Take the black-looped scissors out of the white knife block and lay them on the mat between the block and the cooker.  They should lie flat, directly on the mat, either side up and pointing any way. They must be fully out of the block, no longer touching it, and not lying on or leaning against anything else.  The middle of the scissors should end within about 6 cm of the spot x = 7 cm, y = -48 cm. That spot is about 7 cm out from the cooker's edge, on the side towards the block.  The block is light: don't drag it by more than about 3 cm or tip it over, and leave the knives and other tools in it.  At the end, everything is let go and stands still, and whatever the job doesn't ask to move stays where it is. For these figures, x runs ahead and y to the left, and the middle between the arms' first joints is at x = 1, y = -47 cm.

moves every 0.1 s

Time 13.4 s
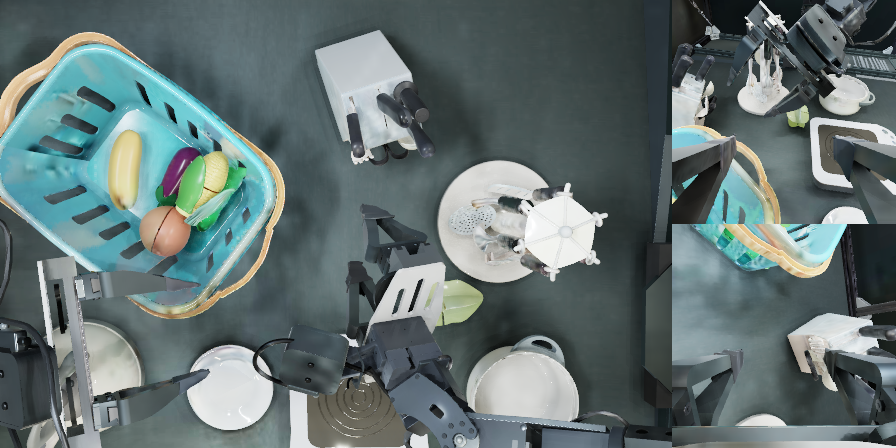C594 R514657240466571562488562423068 L480637222594533511486506599069

R507501506502498496488
R513503512503496491488
R519506519504495488480
R521506521504496489486
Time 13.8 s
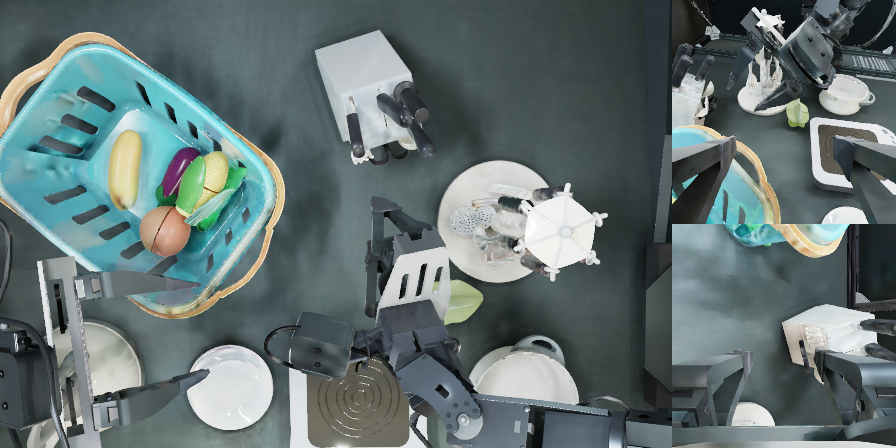C594 R518659244471572563499566425051 L480637222594533511486506599069

R514503515502497494493
R509504512502497495487
R507505511502497495487
R507506511502497494493
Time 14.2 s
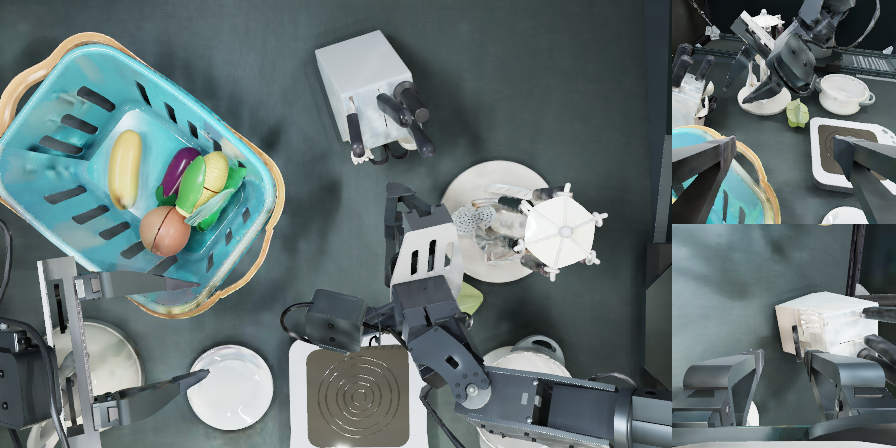C594 R523662250476572565509568427033 L480637222594533511486506599069

R506507510502497495500
R506507508501498495500
R503505504501499497500
R501503505501498497487
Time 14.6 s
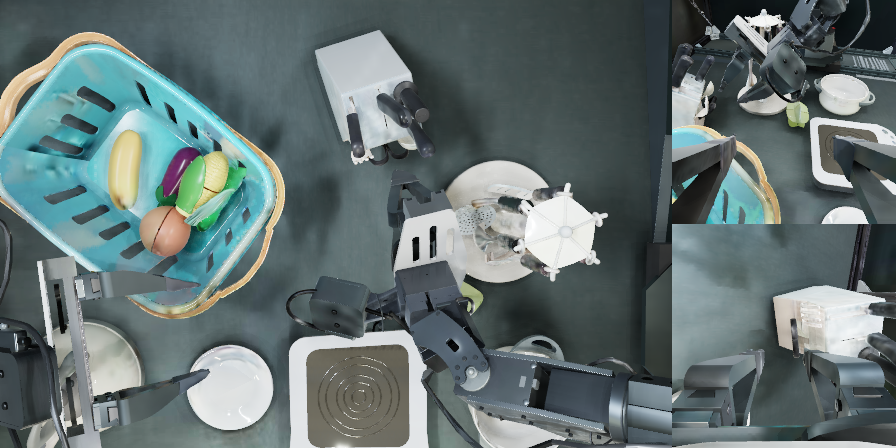C594 R525664252478572566514569429030 L480637222594533511486506599069

R500502506501497496487
R499502508502497496493
R499501509502498496500
R497500507502498497500
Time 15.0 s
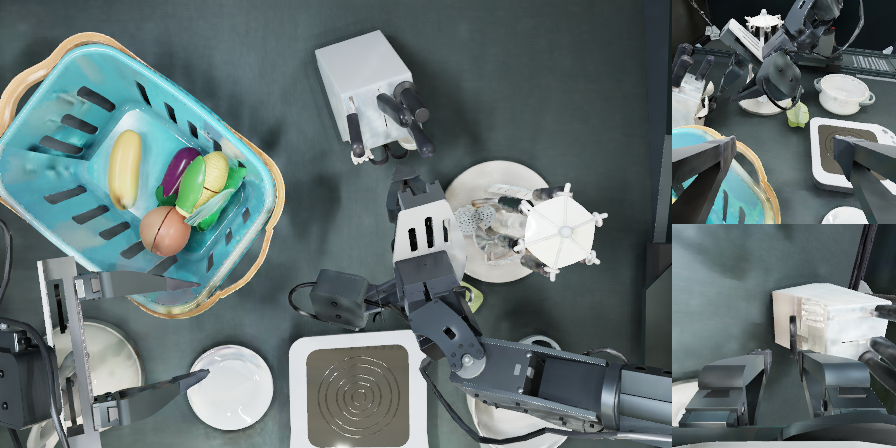C594 R526665255481572566521569431020 L480637222594533511486506599069

R496498504
R495497501
R495497501
R495497500
R496497500
R496497500
R496497500
R496497500
R496497500
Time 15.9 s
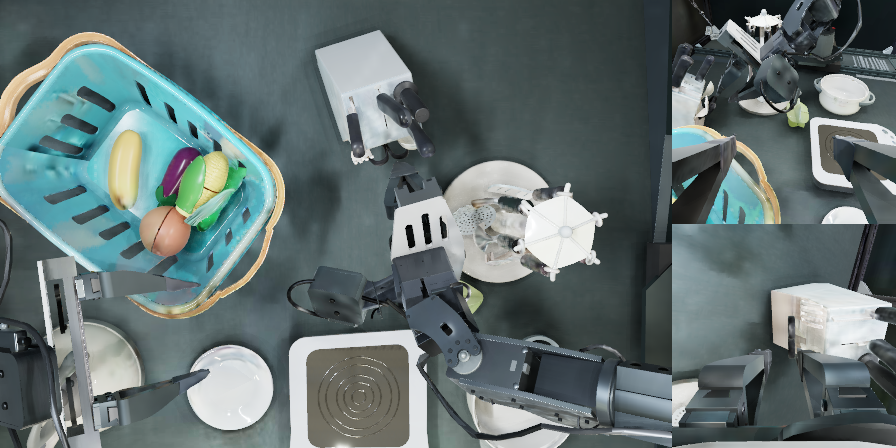C594 R525665256481572567522569432020 L480637222594533511486506599069

R497497500
R498498500
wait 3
R499503505499499500500
R498506509499498501500
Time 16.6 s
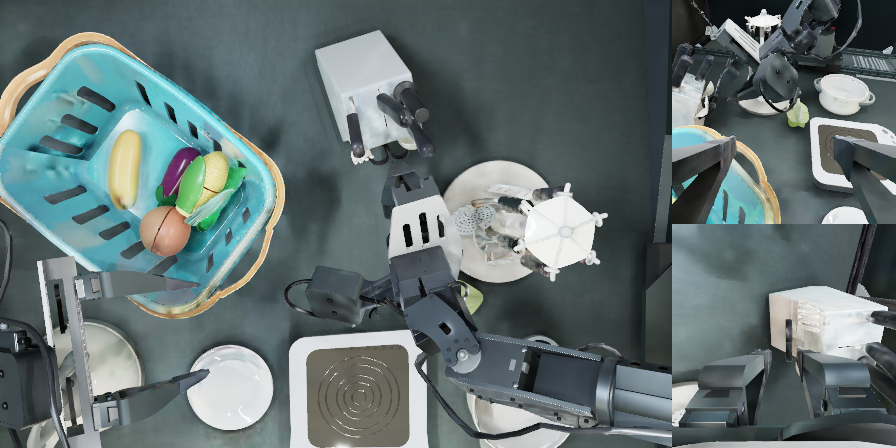C594 R525665256480572567522570432020 L480637222594533511486506599069

R499506509
R500508508500499500494
R500510507500500500494
R499510506
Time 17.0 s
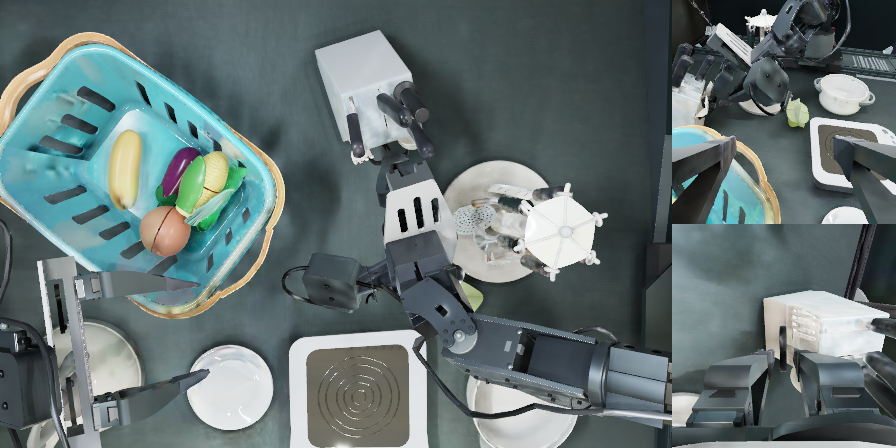C594 R523667259478572566523570432015 L480637222594533511486506599069

R500509506
R500508506
R499507506
R498506505
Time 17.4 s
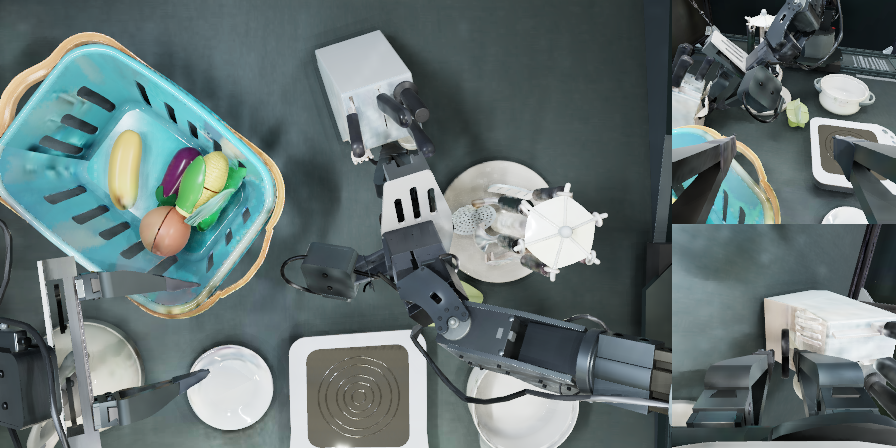C594 R523669261479572566523570432015 L480637222594533511486506599069

R499503503499501501495
R499501502499501501495
R499500501499500501488
R500501500500500501490
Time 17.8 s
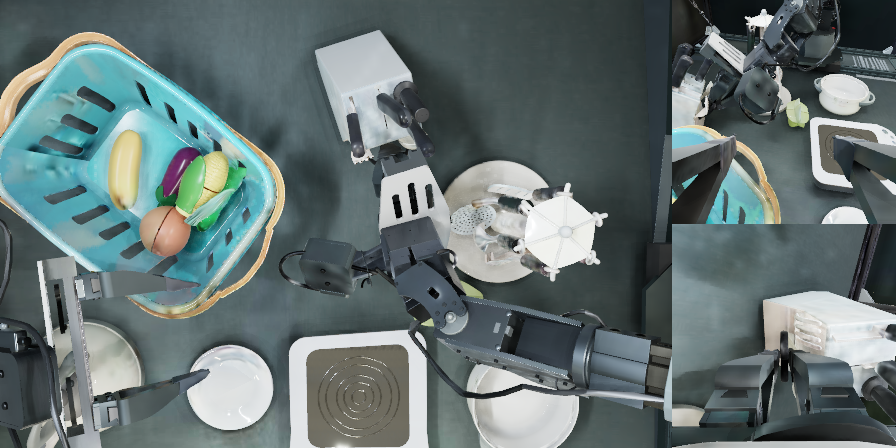C594 R522670262478572566523570432006 L480637222594533511486506599069

R500500500500500500495
hold
R502501500
R502501500
hold
R501495496500500501496
R501488491500500502496
R503484486
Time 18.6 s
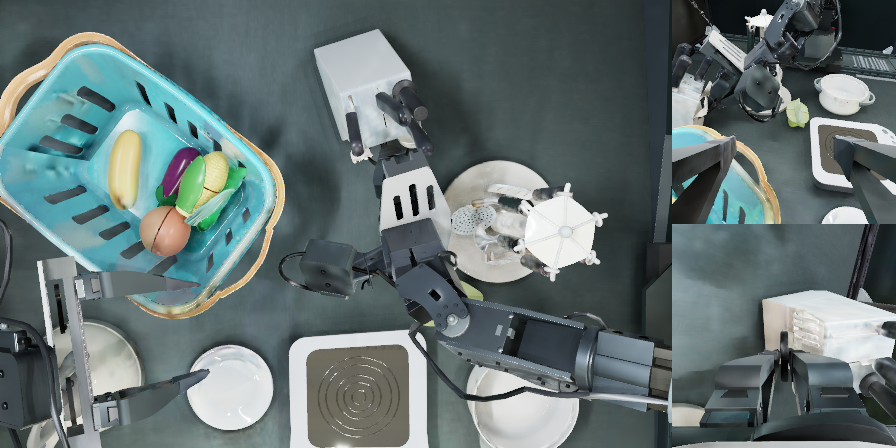C594 R522668261478572566521570432006 L480637222594533511486506599069

R504481482
R507481480
R509480479
R510478477
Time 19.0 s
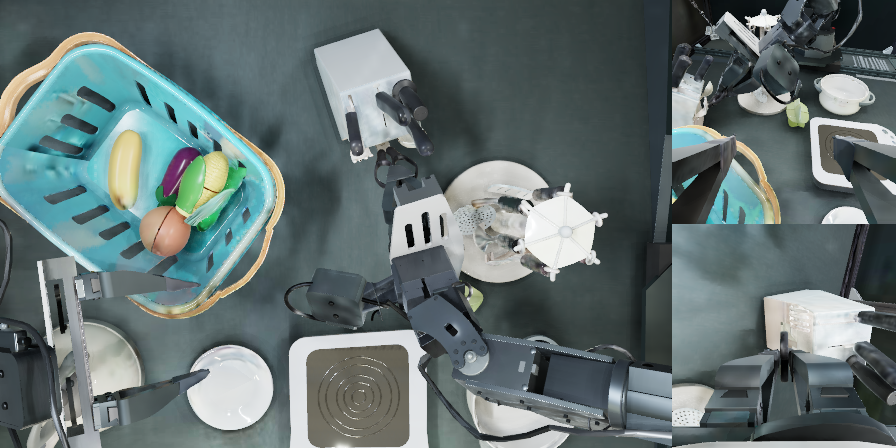C594 R524662256477571566521570432006 L480637222594533511486506599069

R510477476
R502487469500496499496
R494497464502494499496
R484505463503492499496
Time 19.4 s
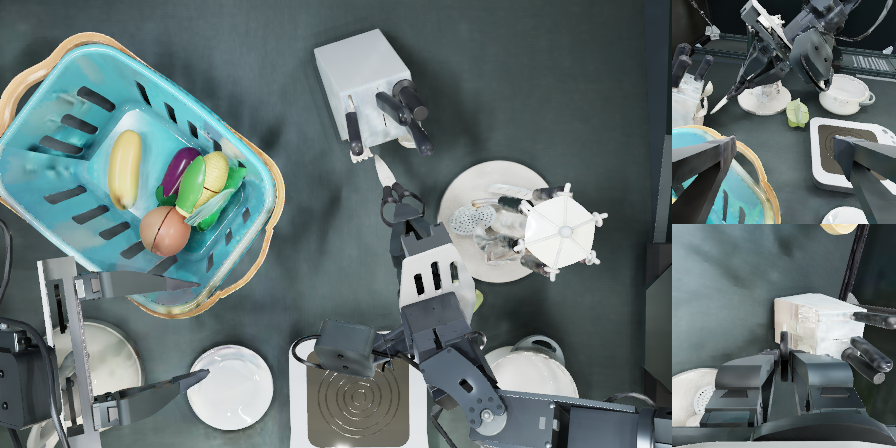C594 R525657247476571566524570433006 L480637222594533511486506599069

R477510464503492500496
R481508476502495500496
R481511479502495501496
R480513481502495501496
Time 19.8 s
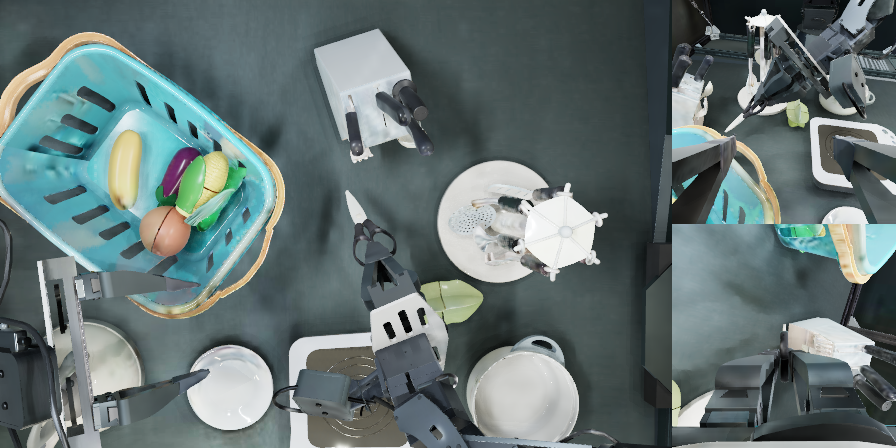C594 R517661237471569566530573438006 L480637222594533511486506599069

R480513481502495501496
R484513484502495501496
R487513488501496502496
R490513490501496501496
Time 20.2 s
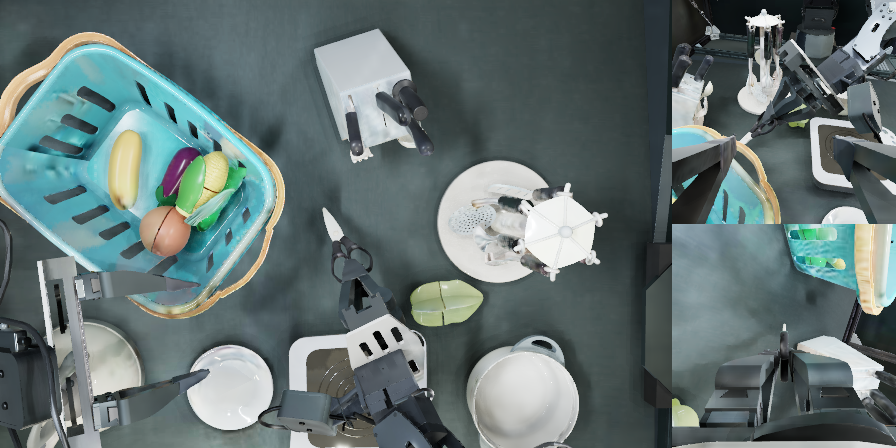C594 R513665232468567567532574441006 L480637222594533511486506599069

R492511492501497501496
R493508492501497501496
R494507493500497501496
R496504495
